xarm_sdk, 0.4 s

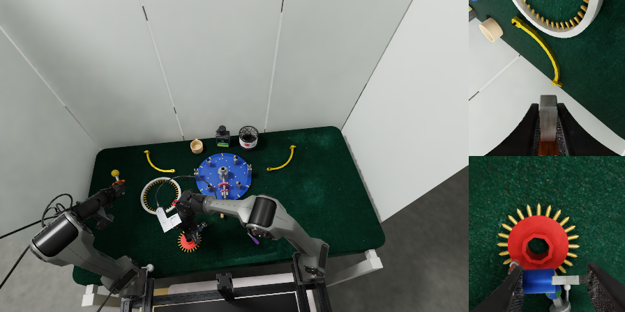R 155 128 73, -10 17 -98, 90 43 -2, 50. L 319 379 137, 71 -42 -57, -9 74 -67, 12. Camera -141 -42 1051, 53 -3 -85, -8 -100 -1
right.set_servo_cartesian([154.9, 127.7, 73.0, -179.0, -11.2, 115.1])
right.set_gripper_position(422)
left.set_servo_cartesian([318.6, 378.6, 137.2, -130.4, 29.1, -143.4])
left.set_gripper_position(102)

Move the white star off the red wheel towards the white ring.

right.set_servo_cartesian([189.2, 207.8, 52.3, -187.5, -34.9, 135.0])
right.set_gripper_position(330)
left.set_servo_cartesian([318.6, 378.5, 137.2, -130.4, 29.2, -143.5])
left.set_gripper_position(5)
